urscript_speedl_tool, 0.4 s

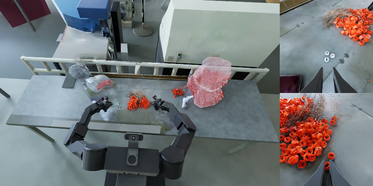R 129 1303 740, -62 61 50, 63 1 77, 8. L -249 1249 702, 63 55 54, 65 0 -76, 16. Camera 1316, 1 84 55, 100 -1 0

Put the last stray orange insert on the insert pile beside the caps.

speedl(in_tool([0.000, -0.008, 0.000, 0.02, -0.01, -0.01]), a=5) # right
rq_move(199) # right
speedl(in_tool([0.000, 0.000, 0.000, 0.00, 0.00, 0.00]), a=5) # left
rq_move(212) # left
